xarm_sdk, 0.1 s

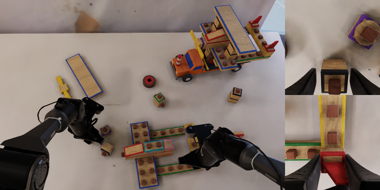R 194 -141 49, 1 0 -100, 14 -99 0, 31. L 294 243 27, -1 0 -100, -55 -84 0, 46. Camera 10 47 845, 48 0 -88, -1 -100 0
right.set_servo_cartesian([194.2, -140.8, 48.7, -179.9, -0.7, 8.1])
right.set_gripper_position(264)
left.set_servo_cartesian([294.2, 242.8, 26.7, 179.9, 0.3, -33.0])
left.set_gripper_position(390)

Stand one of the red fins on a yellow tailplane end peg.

right.set_servo_cartesian([194.3, -140.9, 52.2, -179.9, -0.7, 8.1])
right.set_gripper_position(396)
left.set_servo_cartesian([294.2, 242.6, 29.3, 180.1, 0.0, -33.0])
left.set_gripper_position(12)
